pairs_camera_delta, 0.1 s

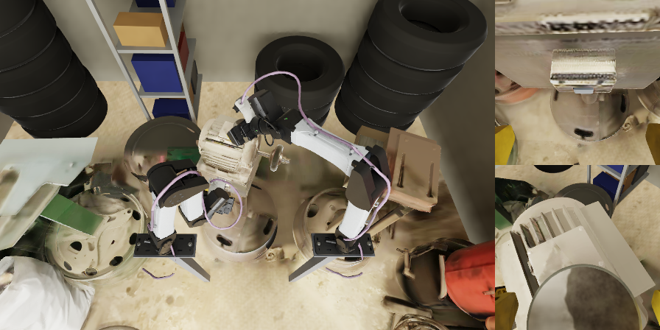R -17 -134 900, -53 -10 84, 70 -61 37, 94. L -121 123 1075, 16 -26 95, 96 28 -8, 94. Camera 2120, 1 -48 -87

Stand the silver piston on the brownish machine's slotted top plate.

R: position x=-3 y=+4 z=+12 rotation rx=-0.6 ry=+0.4 rz=+0.1 | L: position x=+0 y=+0 z=+0 grip=+1
